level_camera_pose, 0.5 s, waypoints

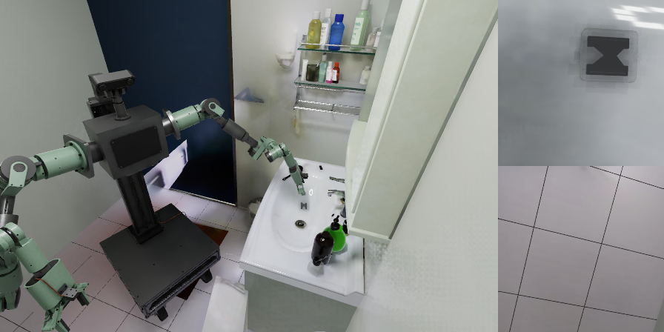R -530 824 377, 22 96 -18, -9 -17 -98, 75. L 308 913 1110, 42 89 16, -7 21 -98, 73. Base. Camera 927, 0 56 83, 100 0 0
R368706344522596482491483402075 L577728527542589516493521402073 B500500500

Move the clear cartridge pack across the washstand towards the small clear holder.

L578739522548585523487532406075
